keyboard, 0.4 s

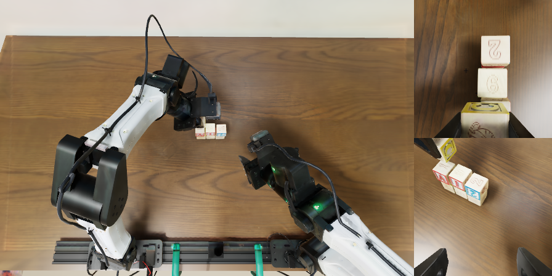R 124 652 187, -38 65 66, 87 0 50, 54. L -14 688 299, 48 87 5, 2 5 -100, 29. Camera 790, 1 94 34, 100 -1 0

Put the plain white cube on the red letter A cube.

R> x1 L> x11
